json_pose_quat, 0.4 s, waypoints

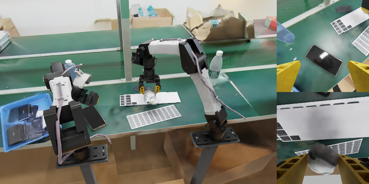R 284 -48 82, -26 1 -97, -12 -99 2, 57. L 213 269 155, 52 -38 -77, -56 -83 2, 94. Camera -497 141 754, 76 -12 -64, -16 -99 0
{"right": {"position": [0.284, -0.048, 0.082], "rotation": [0.004, 0.989, -0.063, -0.130], "gripper": 0.057}, "left": {"position": [0.213, 0.269, 0.155], "rotation": [0.111, 0.899, -0.271, 0.324], "gripper": 0.094}}

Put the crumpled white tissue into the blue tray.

{"right": {"position": [0.283, 0.025, 0.096], "rotation": [-0.035, 0.942, -0.308, -0.127], "gripper": 0.046}, "left": {"position": [0.193, 0.219, 0.098], "rotation": [0.194, 0.815, -0.410, 0.360]}}
